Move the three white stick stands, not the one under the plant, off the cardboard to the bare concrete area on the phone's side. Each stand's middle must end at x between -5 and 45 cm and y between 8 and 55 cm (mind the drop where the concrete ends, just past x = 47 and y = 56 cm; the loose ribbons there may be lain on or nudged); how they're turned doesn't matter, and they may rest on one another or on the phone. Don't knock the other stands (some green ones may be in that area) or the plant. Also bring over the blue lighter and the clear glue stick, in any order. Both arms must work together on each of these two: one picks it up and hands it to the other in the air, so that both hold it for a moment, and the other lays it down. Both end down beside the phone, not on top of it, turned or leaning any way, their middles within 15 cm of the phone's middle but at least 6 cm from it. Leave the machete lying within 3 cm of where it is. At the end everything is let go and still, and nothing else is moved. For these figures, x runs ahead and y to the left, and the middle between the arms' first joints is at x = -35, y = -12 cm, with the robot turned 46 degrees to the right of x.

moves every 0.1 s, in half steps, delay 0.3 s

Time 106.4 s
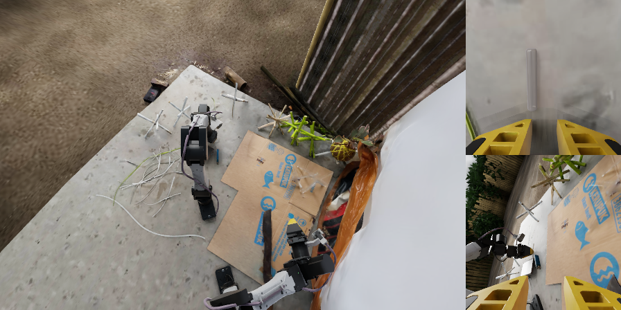C566 R567737283494524597544588481025 L477785398511599506583494445020

L502386530519500499506
L502428523519500499500
L502456515515500500500
L501460511513500499500
L501460511513500499500
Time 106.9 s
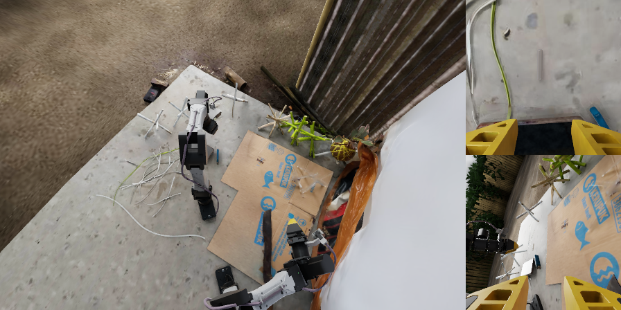C566 R567737283494524597544588481025 L476764402511599509583496445040

L501460511513500499500
L501462511511500499500
L502472509508500500500
L501488504
hold
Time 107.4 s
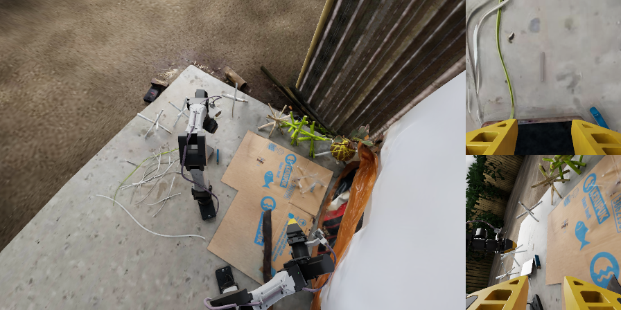C566 R567737283494524597544588481025 L476761403511599512583498445040

hold
hold
hold
hold
hold
